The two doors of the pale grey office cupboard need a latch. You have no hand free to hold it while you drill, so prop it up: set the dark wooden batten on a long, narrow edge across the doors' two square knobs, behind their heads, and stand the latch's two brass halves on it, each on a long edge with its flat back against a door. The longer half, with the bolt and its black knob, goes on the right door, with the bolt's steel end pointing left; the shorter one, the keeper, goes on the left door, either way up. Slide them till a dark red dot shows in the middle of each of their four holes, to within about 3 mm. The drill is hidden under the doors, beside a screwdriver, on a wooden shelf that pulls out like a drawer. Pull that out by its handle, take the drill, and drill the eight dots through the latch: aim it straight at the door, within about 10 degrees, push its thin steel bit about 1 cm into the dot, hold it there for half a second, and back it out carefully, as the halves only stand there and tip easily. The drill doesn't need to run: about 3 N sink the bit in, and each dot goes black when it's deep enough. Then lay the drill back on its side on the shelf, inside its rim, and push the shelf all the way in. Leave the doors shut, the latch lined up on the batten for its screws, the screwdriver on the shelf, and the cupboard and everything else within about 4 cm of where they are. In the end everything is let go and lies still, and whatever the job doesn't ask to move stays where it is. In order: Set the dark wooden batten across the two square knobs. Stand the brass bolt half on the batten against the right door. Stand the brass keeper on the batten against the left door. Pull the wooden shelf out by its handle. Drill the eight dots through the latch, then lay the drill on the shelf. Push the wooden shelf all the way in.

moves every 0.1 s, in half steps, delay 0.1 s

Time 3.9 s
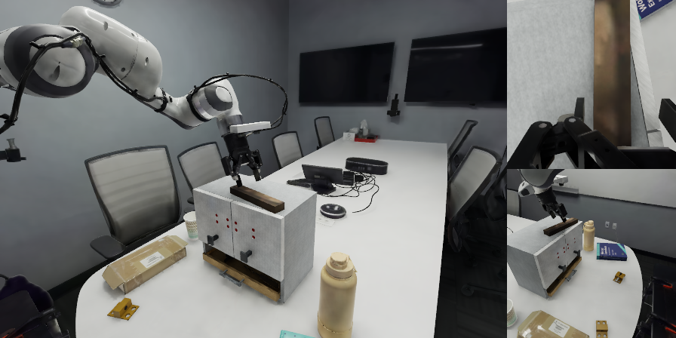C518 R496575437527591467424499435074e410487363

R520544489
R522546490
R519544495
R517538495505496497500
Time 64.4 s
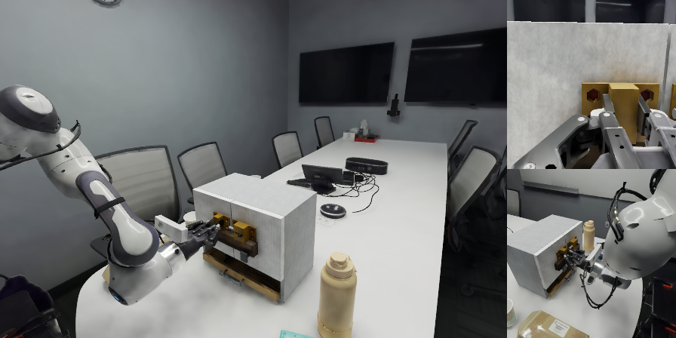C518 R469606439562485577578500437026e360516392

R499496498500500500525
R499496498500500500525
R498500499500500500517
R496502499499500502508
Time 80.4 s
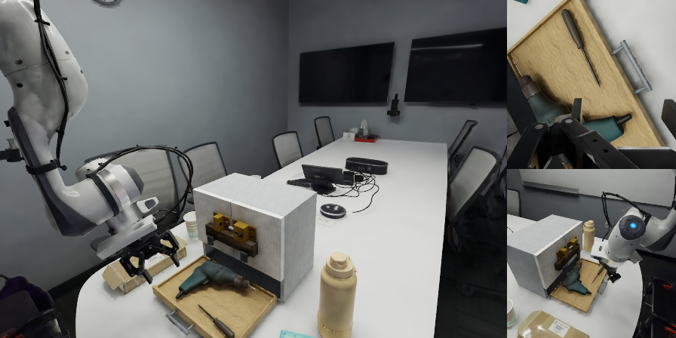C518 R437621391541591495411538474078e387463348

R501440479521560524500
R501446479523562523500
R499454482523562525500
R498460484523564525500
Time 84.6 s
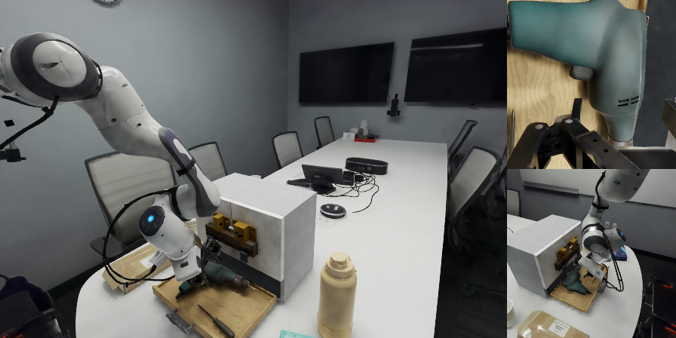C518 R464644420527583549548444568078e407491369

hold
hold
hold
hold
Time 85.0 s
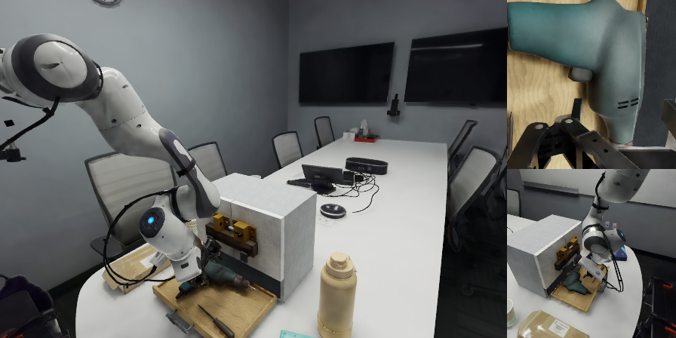C518 R464644421527583550548444568078e407492369

hold
R501504502
R503510505
R508524514498500501500
R512536522496502501500
R515544525492502502500
R515550525488504503500
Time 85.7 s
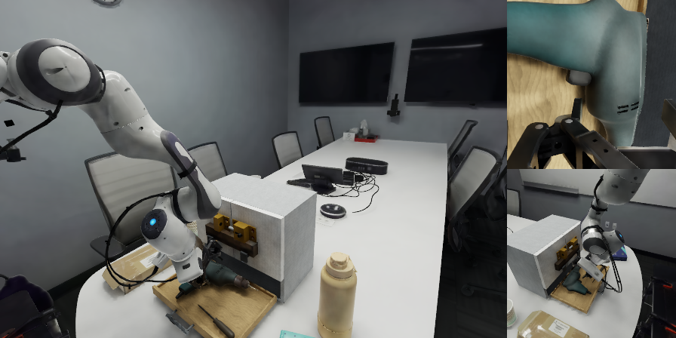C518 R464646423527582550547443568078e407494371

R514548521485506504500e499558535
R513544519481506505500
R512536515481504505500
R512530513483504505500
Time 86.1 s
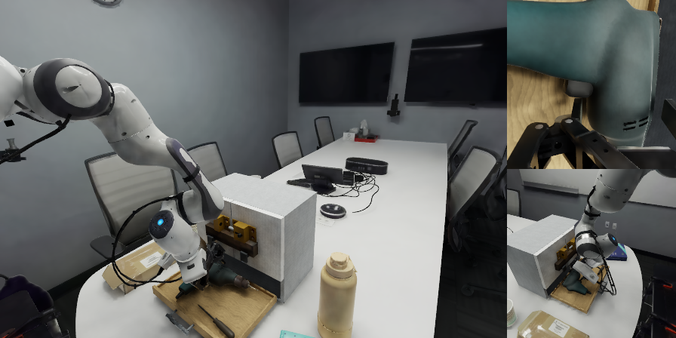C518 R466652426527585545548447570078e407500375

R511526510487504505500
R510522506489504505500
R509518504489504505500
R509514502491504504500
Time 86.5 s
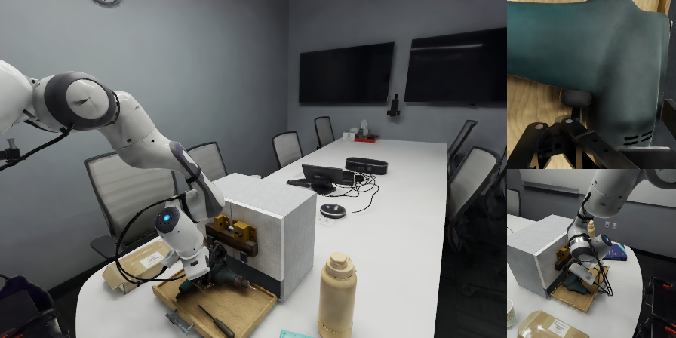C518 R466655427526588541549452573078e408505377

R508510500493504504500
R508506498495504503500
R505504497
R505502497
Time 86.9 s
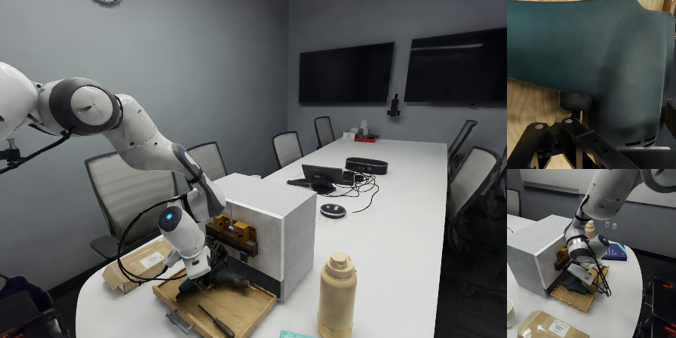C518 R467657428525589539549454574078e409507377

R503500497
R504500499
hold
hold
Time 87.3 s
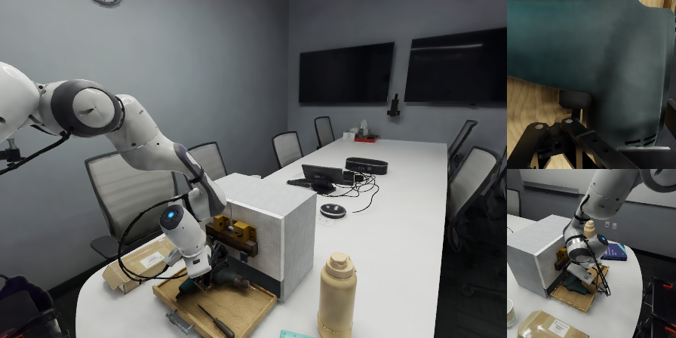C518 R467657428525589537551455574078e410507376

hold
hold
hold
hold
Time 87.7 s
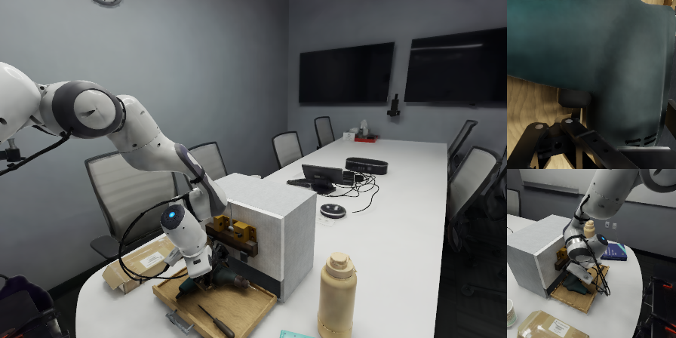C518 R468657427525590537551456574078e410508376

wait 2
R500498500500498500460
R500498500500498500460
R500498500500500500460
R498500499500500500460
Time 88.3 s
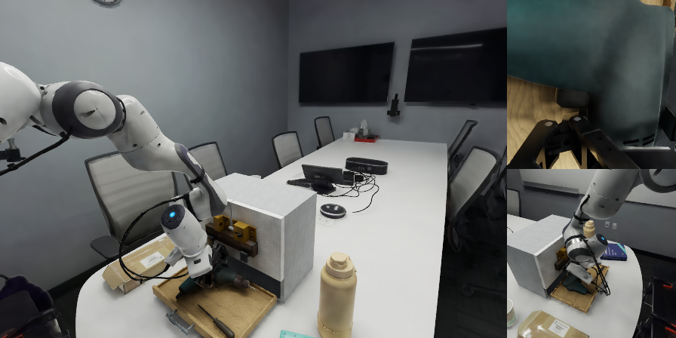C518 R468657428525590537551456574068e410508376

R498500499500500500460
R498500499500500500460
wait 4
R497496497506500498490
R497492497512500499490
R495486497524498496490
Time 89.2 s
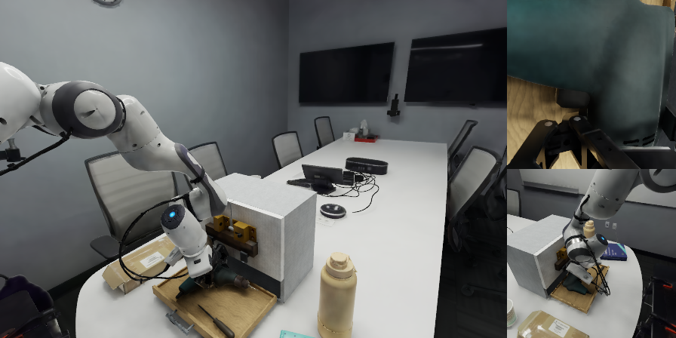C518 R468657428525589537551455574068e410507376

R495478497533496493490
R493468496539494492490
R491462496541492489490
R489454497542490487490
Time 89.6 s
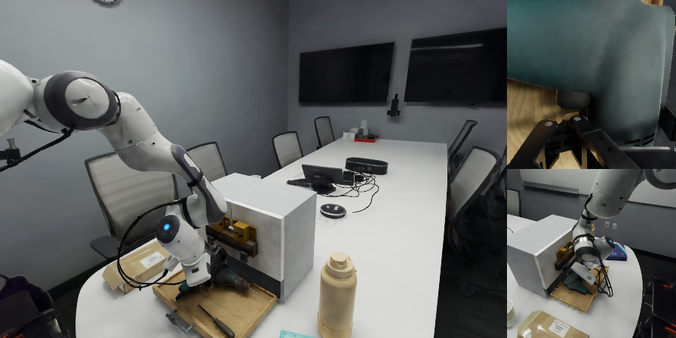C518 R468656427526583549550445567068e409504376

R488446495542490485490
R486436493543490483490
R487430489541490481490
R488424485540492477490e502450468
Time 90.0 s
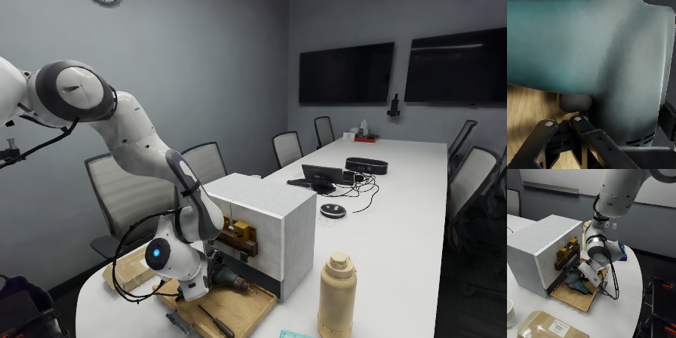C518 R466653427527571565546431556067e409501374

R491418482541494475490
R493414479540494471490
R490414478540494471490
R489416474538494472490
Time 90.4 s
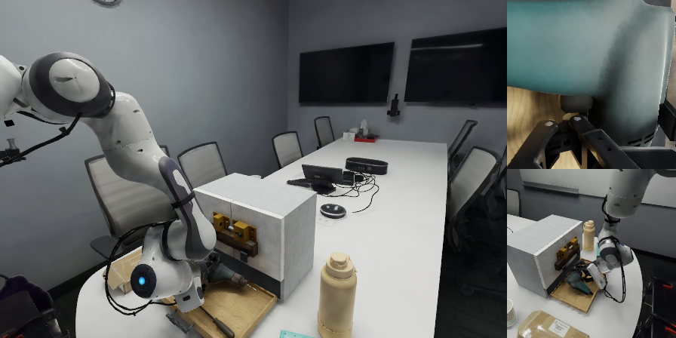C518 R464648426530556578539419543068e411499371

R488418470538496472490
R488418470531496475490e531470453
R491418471526498479490e528464449
R493418479516498483490
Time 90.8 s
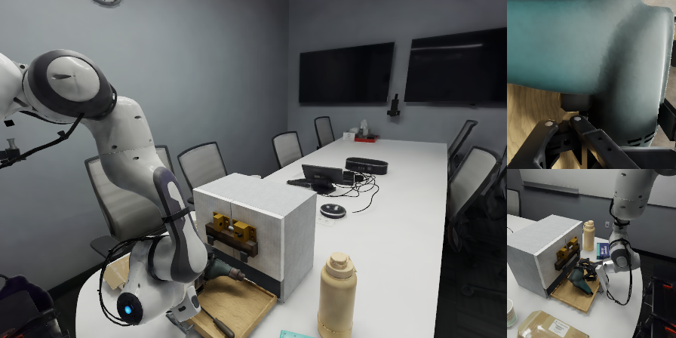C518 R462641424533539586530409530067e414498369

R494410485511498487490
R494412491508498490490
R494412500508498492490
R497418503509498494490e497442457
